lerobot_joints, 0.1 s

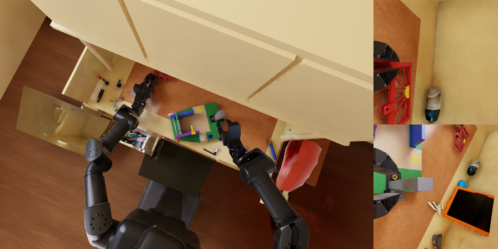R joints 69 -137 -65 -98 -113 29 -16, 597 -86 171, 58 41 -71, 58 -82 -1, 31. L joints -51 41 -66 -53 72 -9 13, 730 403 29, 96 8 -28, 9 -100 2, 9. Camera 413 46 1126, 11 4 -99, 38 -93 0
{"right_j1.pos": 68.9, "right_j2.pos": -137.1, "right_j3.pos": -65.1, "right_j4.pos": -98.3, "right_j5.pos": -113.2, "right_j6.pos": 28.6, "right_j7.pos": -16.3, "right_grip.pos": 33, "left_j1.pos": -51.1, "left_j2.pos": 41.5, "left_j3.pos": -65.9, "left_j4.pos": -52.8, "left_j5.pos": 72.5, "left_j6.pos": -8.8, "left_j7.pos": 13.2, "left_grip.pos": 9}

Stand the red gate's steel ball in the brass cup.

{"right_j1.pos": 68.9, "right_j2.pos": -137.1, "right_j3.pos": -65.1, "right_j4.pos": -98.3, "right_j5.pos": -113.2, "right_j6.pos": 28.6, "right_j7.pos": -16.3, "right_grip.pos": 34, "left_j1.pos": -51.6, "left_j2.pos": 43.5, "left_j3.pos": -65.7, "left_j4.pos": -56.5, "left_j5.pos": 73.0, "left_j6.pos": -7.2, "left_j7.pos": 14.8, "left_grip.pos": 0}
